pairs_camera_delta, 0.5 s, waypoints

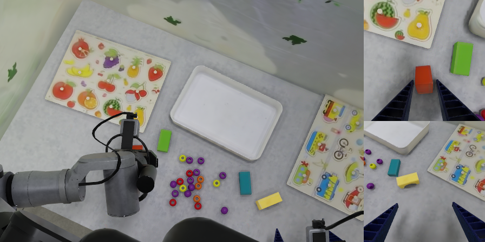R 282 262 1004, -8 -49 87, 99 -10 3, 103. L -119 89 1111, 1 -16 99, 100 3 -1, 43. Camera 1119, 0 -27 -96

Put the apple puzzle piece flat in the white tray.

R: position x=+0 y=+0 z=+0 grip=+1 | L: position x=-11 y=-16 z=-25 rotation rx=+0.4 ry=+0.1 rz=+0.5 grip=-18
